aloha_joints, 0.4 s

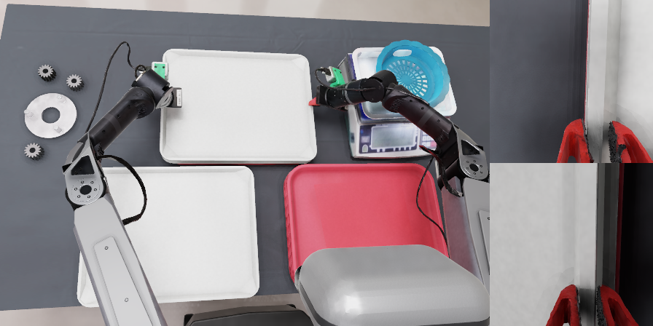R joints 25 160 -125 4 -53 36, 619 -150 70, 22 39 -89, -3 -91 -41, 7. L joints -27 154 -119 22 61 -39, 635 288 69, 34 -1 -94, -3 -100 0, 10. Camera 183 206 1010, 27 -14 -95, -7 -99 13
[-0.466, 2.680, -2.073, 0.377, 1.056, -0.679, 0.10, 0.443, 2.786, -2.177, 0.069, -0.921, 0.625, 0.07]

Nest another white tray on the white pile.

[-0.468, 2.678, -2.069, 0.377, 1.058, -0.680, 0.00, 0.445, 2.783, -2.171, 0.067, -0.922, 0.629, 0.00]
